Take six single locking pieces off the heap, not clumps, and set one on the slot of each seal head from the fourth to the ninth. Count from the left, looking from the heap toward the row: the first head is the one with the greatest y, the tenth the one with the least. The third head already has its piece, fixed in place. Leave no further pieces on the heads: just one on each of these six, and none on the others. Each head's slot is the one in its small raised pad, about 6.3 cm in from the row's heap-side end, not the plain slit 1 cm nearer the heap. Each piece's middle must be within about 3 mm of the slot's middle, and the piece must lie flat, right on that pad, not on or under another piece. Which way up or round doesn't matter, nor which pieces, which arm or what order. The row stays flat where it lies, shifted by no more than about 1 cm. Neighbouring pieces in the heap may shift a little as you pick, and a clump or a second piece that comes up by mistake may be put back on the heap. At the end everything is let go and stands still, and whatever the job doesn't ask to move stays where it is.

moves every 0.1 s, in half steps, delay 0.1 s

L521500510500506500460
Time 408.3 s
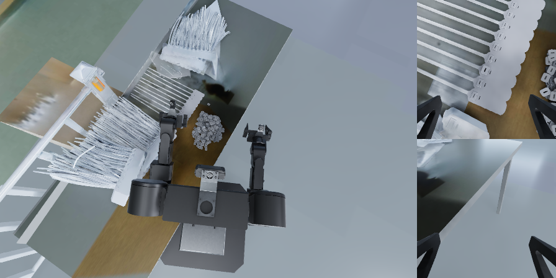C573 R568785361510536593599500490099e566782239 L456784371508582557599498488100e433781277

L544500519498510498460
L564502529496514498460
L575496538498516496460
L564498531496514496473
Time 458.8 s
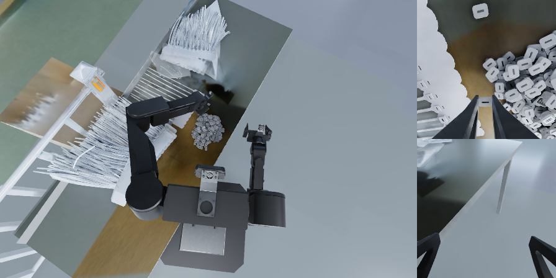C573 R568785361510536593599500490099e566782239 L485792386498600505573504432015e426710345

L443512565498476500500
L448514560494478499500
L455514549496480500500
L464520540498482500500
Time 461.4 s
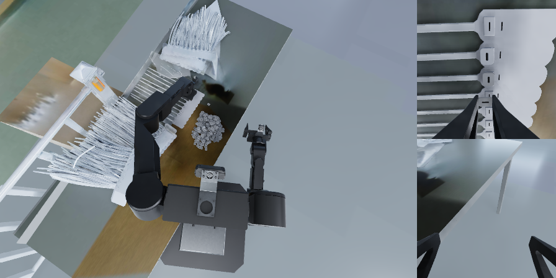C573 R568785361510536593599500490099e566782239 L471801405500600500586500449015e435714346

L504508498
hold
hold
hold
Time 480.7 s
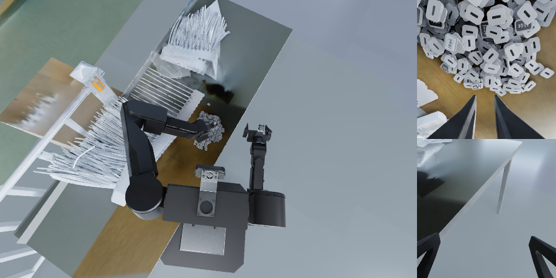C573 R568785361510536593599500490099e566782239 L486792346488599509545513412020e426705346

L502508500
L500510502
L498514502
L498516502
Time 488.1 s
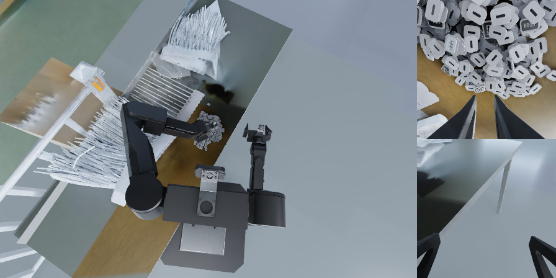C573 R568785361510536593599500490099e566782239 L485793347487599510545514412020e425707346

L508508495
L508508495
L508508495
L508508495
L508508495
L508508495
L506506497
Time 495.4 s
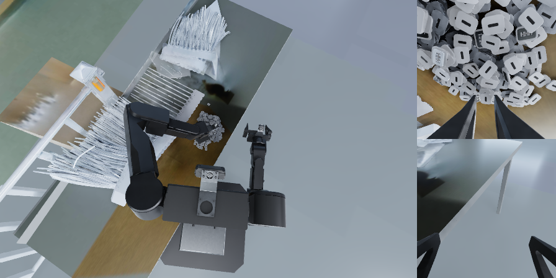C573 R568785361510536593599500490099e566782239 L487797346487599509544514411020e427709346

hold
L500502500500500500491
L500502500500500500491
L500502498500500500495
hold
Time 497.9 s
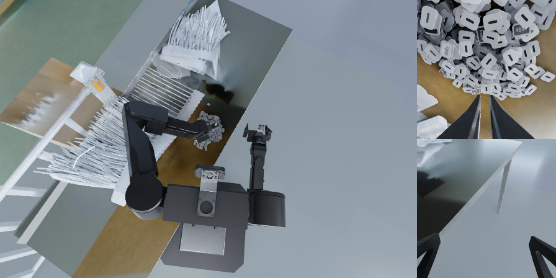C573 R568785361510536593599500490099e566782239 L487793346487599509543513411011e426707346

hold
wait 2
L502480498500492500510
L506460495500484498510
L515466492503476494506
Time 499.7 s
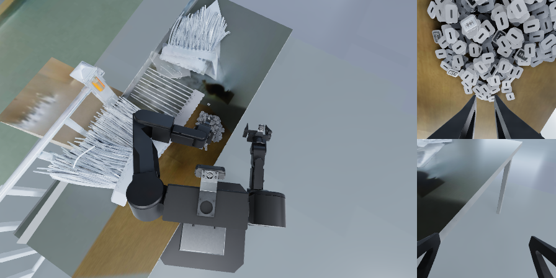C573 R568785361510536593599500490099e566782239 L492791340494600507594508466020e430722343

L512530497500494500500
L511528495
L511526493
L510524497
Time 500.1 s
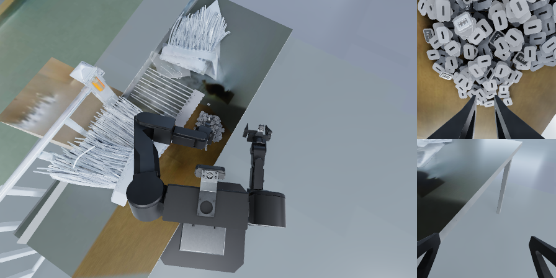C573 R568785361510536593599500490099e566782239 L493794340494600507594508468020e431725342

L510524497
L511524495
L511520495
L509516493
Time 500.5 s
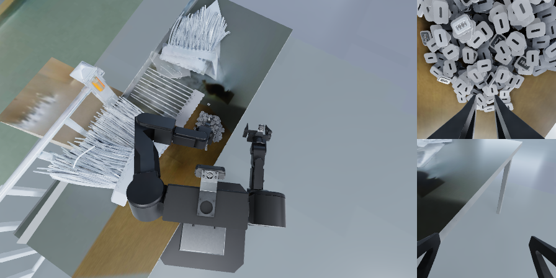C573 R568785361510536593599500490099e566782239 L493796341494600507595508468020e431726342

L507514493
L507514493
L507514493
L509514493
L507510493
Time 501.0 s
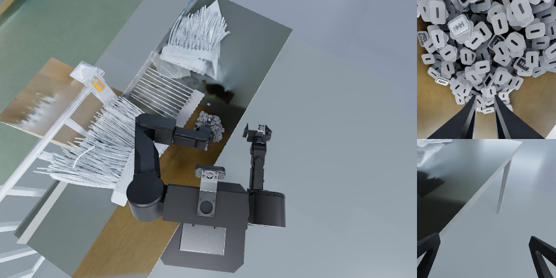C573 R568785361510536593599500490099e566782239 L494797340494600507595508469020e431727341

L504504500
L502504502
L502504502
hold
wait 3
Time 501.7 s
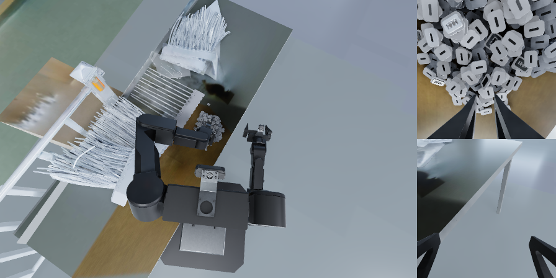C573 R568785361510536593599500490099e566782239 L494797340494600507595508468020e432728341

hold
hold
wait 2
L502506500
L502510502
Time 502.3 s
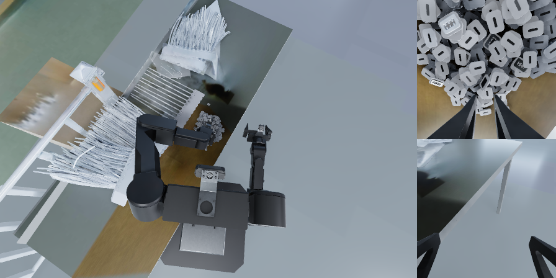C573 R568785361510536593599500490099e566782239 L494798340494600507594508468020e432728341

L502514502
L502514504
L500508502
hold
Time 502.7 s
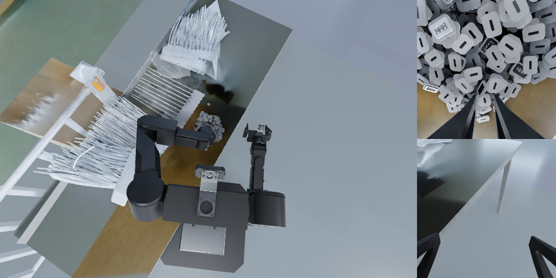C573 R568785361510536593599500490099e566782239 L495800341494600507594508468020e433730341

hold
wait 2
L500498500500498500491
L498498500500498500491
L500500500500500500495
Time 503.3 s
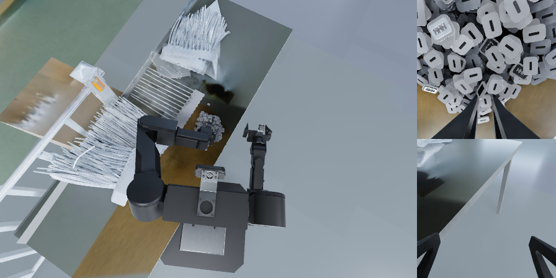C573 R568785361510536593599500490099e566782239 L495800341494600507595508469011e433730340

hold
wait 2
L498492502
L499482506
L496470504
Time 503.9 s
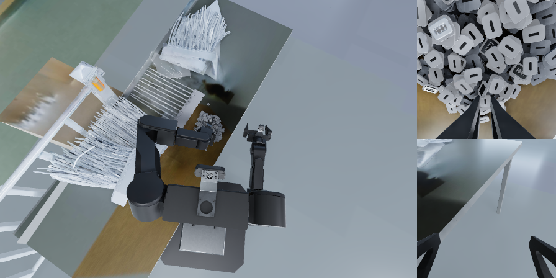C573 R568785361510536593599500490099e566782239 L495800340494600506595508469011e433729341

L496460500
L500464504
L502476504
L498488500
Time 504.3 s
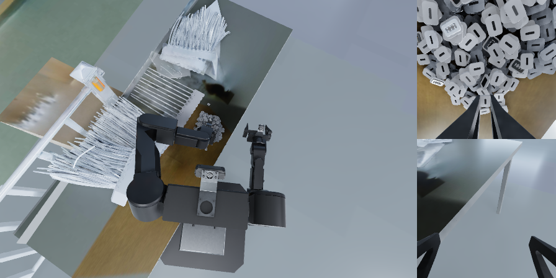C573 R568785361510536593599500490099e566782239 L495796341493600506595508470011e433727342

L498490500
L498490500
L498490500
L498490500
L498490500
L500490502
L498492504
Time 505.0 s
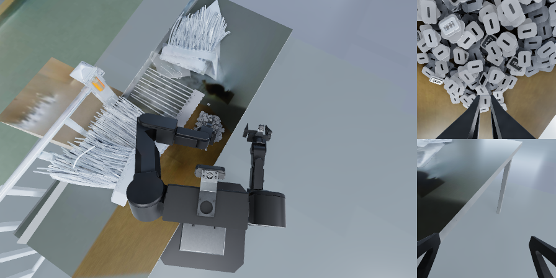C573 R568785361510536593599500490099e566782239 L495795341494600506595508469011e433727342

L498496502
hold
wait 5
L491484511
L484468522498502500500
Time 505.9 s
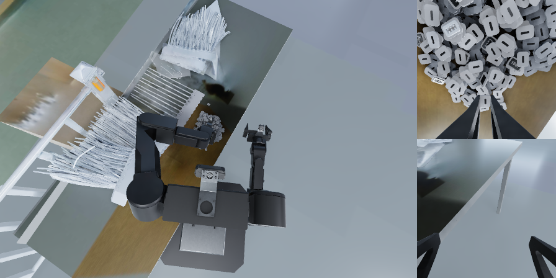C573 R568785361510536593599500490099e566782239 L495794340494600505595508469011e432725342

L473472549500504498500
L465488564502506498500
L463502552
L462506560500496500500
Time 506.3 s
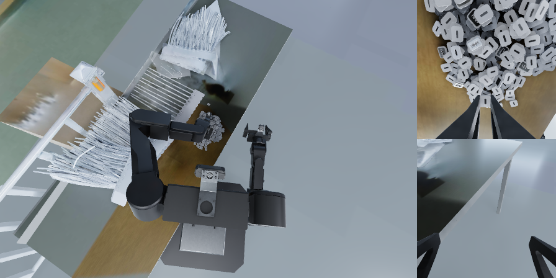C573 R568785361510536593599500490099e566782239 L489791348495600505593506463011e425719343

L465506568498502498500
L453504582500498500500
L449504584502496502500
L450506580502498500500
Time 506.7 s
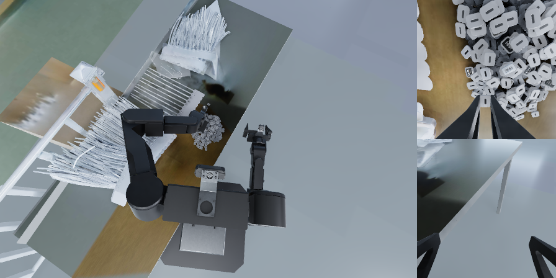C573 R568785361510536593599500490099e566782239 L483791359497600503590504457011e419716342

L452506578500500500500
L448506580500498500500
L449506584500498500500
L450506578
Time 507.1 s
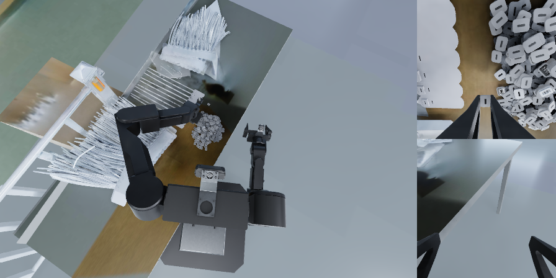C573 R568785361510536593599500490099e566782239 L477793371500600501587501451011e415713341

L448508578500496502500
L450508576500500500500
L455506565
L462510554500494502500
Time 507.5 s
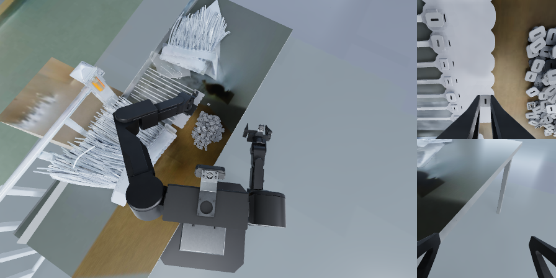C573 R568785361510536593599500490099e566782239 L469794383499600500586501449011e414711341

L471512547
L471514547502496500500
L487510532
L500514520
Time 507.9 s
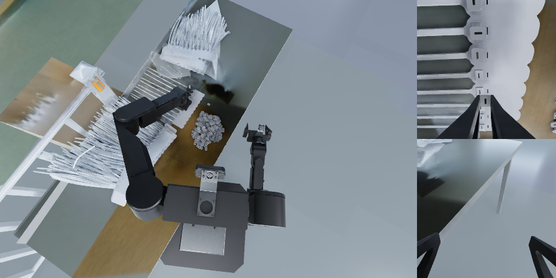C573 R568785361510536593599500490099e566782239 L463796390499600500586501449011e415711341

L510518515
L507524511498500500500
L503524510
L501522510
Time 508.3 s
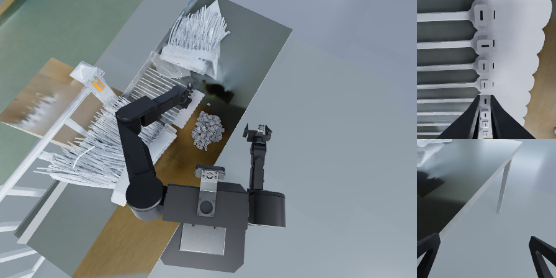C573 R568785361510536593599500490099e566782239 L464797393500600500586501448011e417711342

L503522506
L506524499
L506526495
L505530493
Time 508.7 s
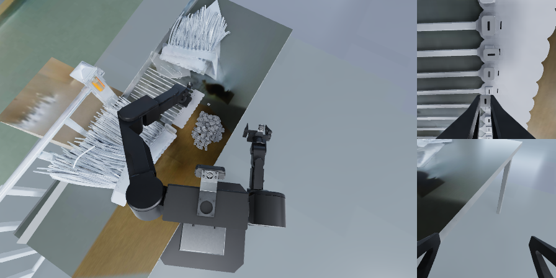C573 R568785361510536593599500490099e566782239 L464798395500600502586501449011e418712343

L503528494
L503524492
L503520492
L503520492
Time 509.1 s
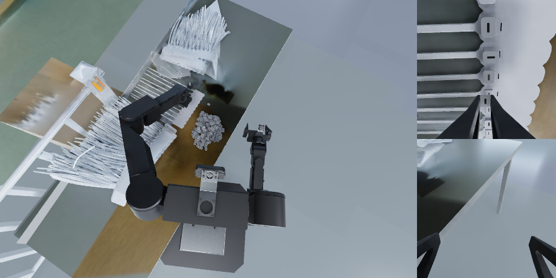C573 R568785361510536593599500490099e566782239 L464799395500600501586501449011e419713343

L503520492
L503520492
L503516494
L504508498
hold
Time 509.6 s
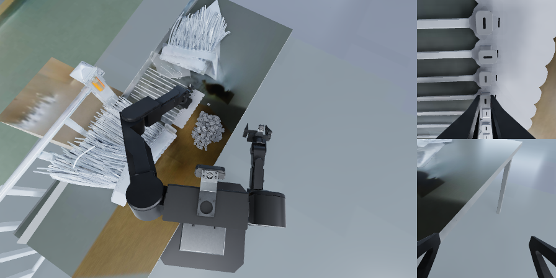C573 R568785361510536593599500490099e566782239 L464801394500600500586500449011e420714343

hold
hold
hold
L500500500500500500523
L500500500500500500523
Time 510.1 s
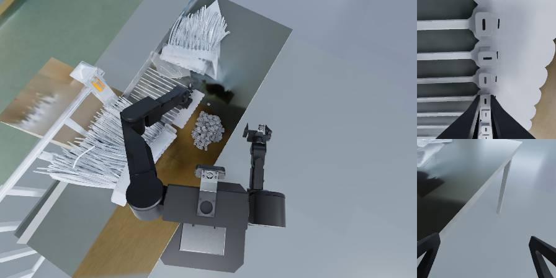C573 R568785361510536593599500490099e566782239 L464801394500600500586500449021e420714343

L500500500500500500513
hold
hold
hold
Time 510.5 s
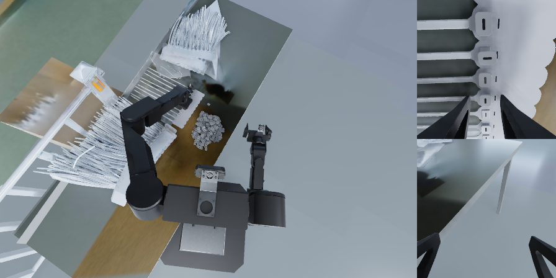C573 R568785361510536593599500490099e566782239 L464801394500600500586500449034e420714343

hold
L505478493
L509456487
L531448470
L542446459506502497500
L538450466506504497500
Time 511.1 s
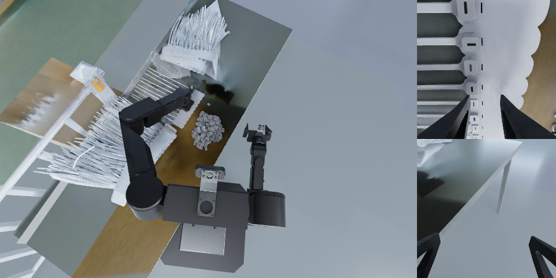C573 R568785361510536593599500490099e566782239 L468798388498600499588502452034e418713342

L544458459504506496500
L542462457506502497500
L547462449506504497500
L550464446506506497487
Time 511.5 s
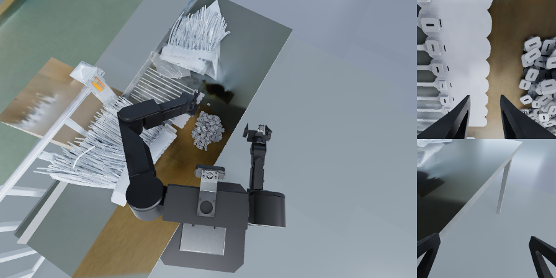C573 R568785361510536593599500490099e566782239 L476794378498600501588502452034e418712342

L552468444506506499487
L543474455504506498494
L548482457502508498500
L538488462
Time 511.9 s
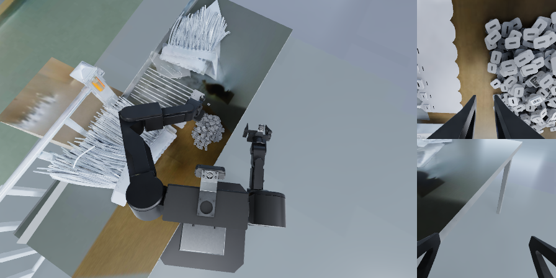C573 R568785361510536593599500490099e566782239 L483791370498600503589503454020e420713343

L536490462502506500500
L525490473502506498500
L518500484
L511510491
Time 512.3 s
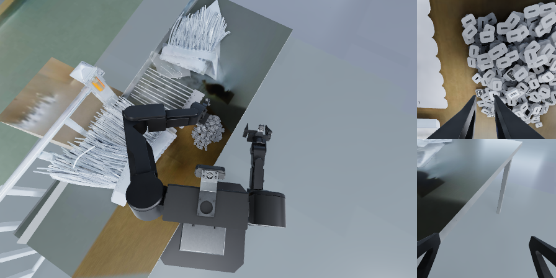C573 R568785361510536593599500490099e566782239 L488790367498600505588503452020e423713344

L513516489
L511516489
L506512495
L502510500
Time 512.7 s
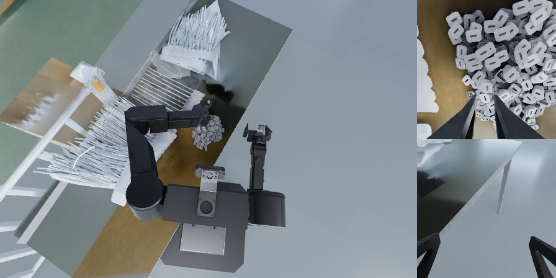C573 R568785361510536593599500490099e566782239 L490792364500600504587502451020e424715344

L498510504
L498512502
L498512502
L498508500
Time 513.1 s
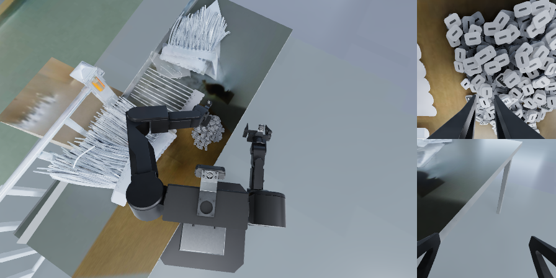C573 R568785361510536593599500490099e566782239 L490794365499600504587503451020e425716344

hold
hold
hold
L500508502
L502512502
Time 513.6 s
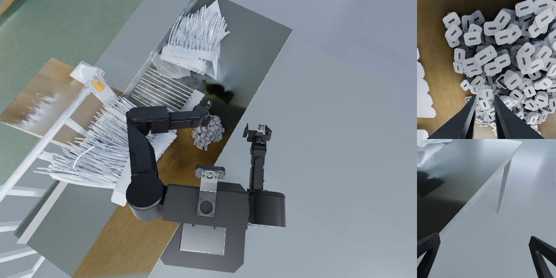C573 R568785361510536593599500490099e566782239 L490795365499600505587503451020e425717343

L502516500
L502518500
L500512500
L498504500
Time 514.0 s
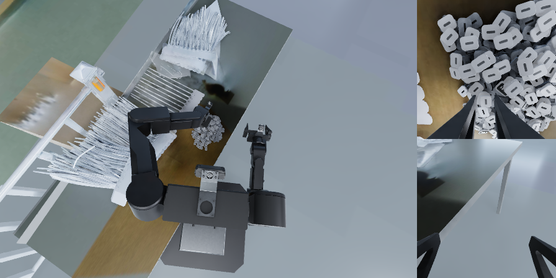C573 R568785361510536593599500490099e566782239 L491797365499600504587503451020e426718343

hold
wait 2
L500500500500500500491
L500500500500500502491
L500500500500500500495
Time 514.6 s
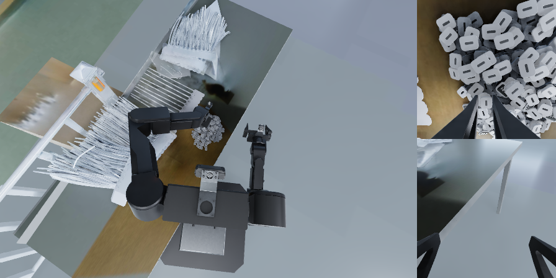C573 R568785361510536593599500490099e566782239 L491797365499600504587503451011e426718343

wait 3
L498490504
L497482508
L497468506
L496460500
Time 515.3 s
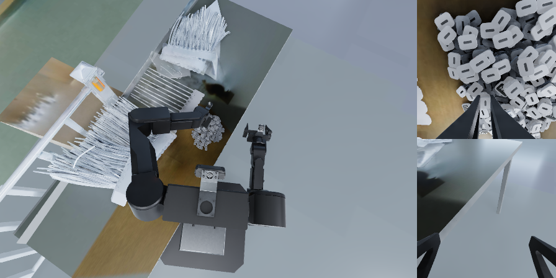C573 R568785361510536593599500490099e566782239 L491797365498600503587503451011e426718343

L498462504
L501470506
L494482505
L496484504
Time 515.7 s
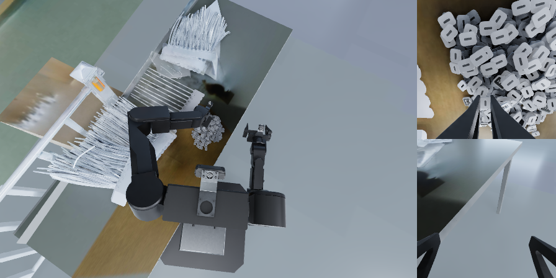C573 R568785361510536593599500490099e566782239 L491795364498600503587503451011e426717344

L496484504
L496484504
L496484504
L496484504
L499486506
L500490504
hold
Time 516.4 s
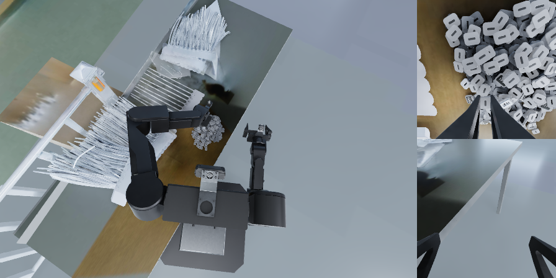C573 R568785361510536593599500490099e566782239 L491793365499600504587503451011e425715344

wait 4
L485490512
L470480523
L450486540
L443498547500500500500
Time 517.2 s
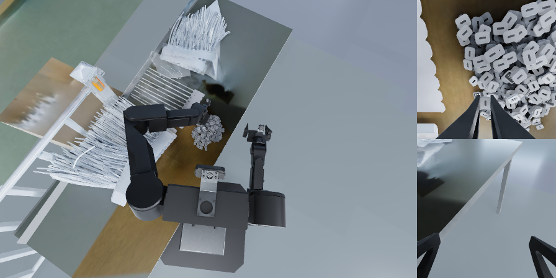C573 R568785361510536593599500490099e566782239 L486790368500600504586502449011e421713343

L455508533
L446512542498494502500
L445512546
L437512553500494502500
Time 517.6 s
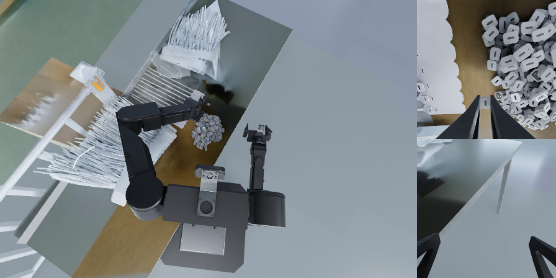C573 R568785361510536593599500490099e566782239 L478792373501600501585500447011e416711342

L433514554500492502500
L437516551
L450512542500494502500
L454516537498494504500
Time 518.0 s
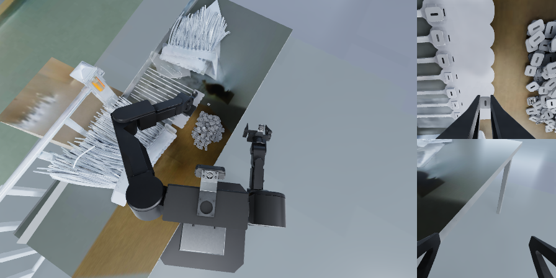C573 R568785361510536593599500490099e566782239 L468794381500600500585500448011e412711340

L463518532
L463520532
L474514519
L483520512
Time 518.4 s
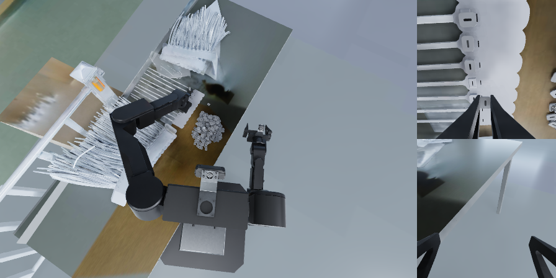C573 R568785361510536593599500490099e566782239 L463795386500600500586500448011e411710340

L489526509
L489530509
L491530507
L498528502
